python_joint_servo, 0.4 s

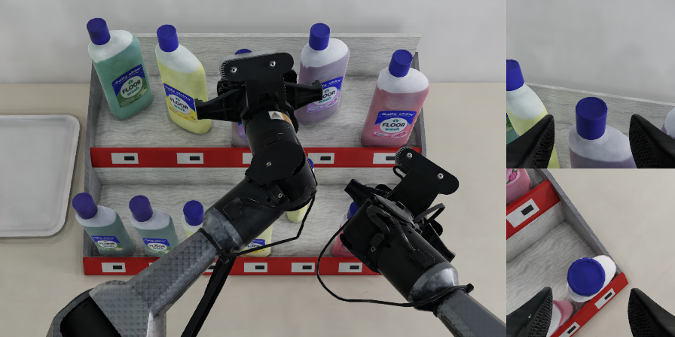R joints 32 90 -67 -37 66 89, 337 -230 205, 42 -40 -82, -68 -73 1, 55. L joints -49 126 -126 64 63 -74, 502 -4 336, 92 18 -34, 19 -98 -1, 55. Camera 5 -6 967, 48 0 -88, -1 -100 0
right.servo_j([0.566, 1.570, -1.174, -0.644, 1.151, 1.546])
right.gripper.move(0.055)
left.servo_j([-0.859, 2.195, -2.202, 1.124, 1.104, -1.284])
left.gripper.move(0.055)

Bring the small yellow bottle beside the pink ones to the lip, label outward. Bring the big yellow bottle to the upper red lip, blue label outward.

right.servo_j([0.568, 1.558, -1.185, -0.636, 1.158, 1.533])
right.gripper.move(0.056)
left.servo_j([-0.859, 2.195, -2.211, 1.109, 1.107, -1.274])
left.gripper.move(0.056)
